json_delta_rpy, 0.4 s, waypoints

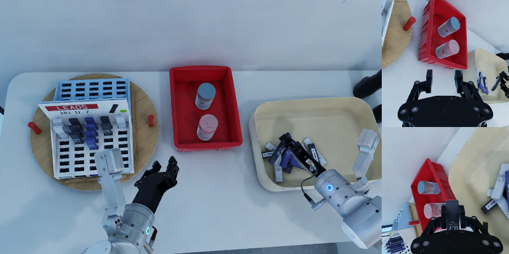R 528 -106 162, 77 26 -57, -33 -61 -72, 19. L 466 191 196, 78 -33 -53, 8 -79 61, 35. Camera 300 203 868, 35 -10 -93, -3 -99 10

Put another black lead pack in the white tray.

{"right": {"position": {"x": -31.4, "y": 58.4, "z": 3.0}, "rotation": {"roll": 20.0, "pitch": -10.3, "yaw": -9.5}, "grip": 0.08}, "left": {"position": {"x": -19.0, "y": -60.4, "z": -10.5}, "rotation": {"roll": -18.2, "pitch": -6.2, "yaw": 3.5}, "grip": 0.51}}
